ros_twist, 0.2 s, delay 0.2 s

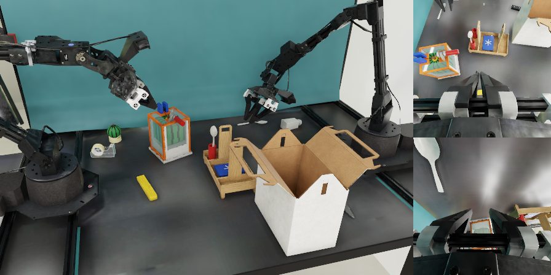R 249 -148 59, -20 51 -83, -98 -16 14, 32. L 22 204 253, 11 -70 -71, -99 -15 0, 0. Camera -811 277 627, 84 -21 -49, -24 -97 0

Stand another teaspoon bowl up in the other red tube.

right_twist: {linear: {x: 0.052, y: -0.056, z: -0.009}, angular: {x: -0.14, y: -0.11, z: -0.33}}
right_gripper: {position: 0.033}
left_twist: {linear: {x: 0.000, y: 0.000, z: 0.000}, angular: {x: 0.00, y: 0.00, z: 0.00}}
left_gripper: {position: 0.000}
